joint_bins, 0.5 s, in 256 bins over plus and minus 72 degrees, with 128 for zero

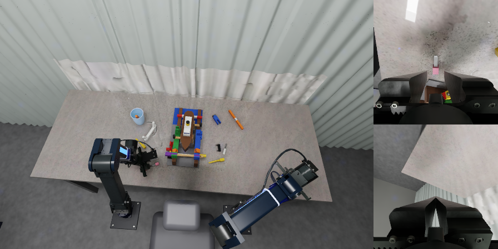R joints -56 52 50 -51 0 0, 141 -467 314, 32 -50 -80, 83 56 -2, 0. L joints 4 108 33 -5 25 72, 257 200 52, 14 -42 -90, 94 33 0, 31. Camera -82 -27 1173, 47 2 -88, 4 -100 0

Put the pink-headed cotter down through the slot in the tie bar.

128 128 128 128 128 128 0 126 140 129 141 128 126 97
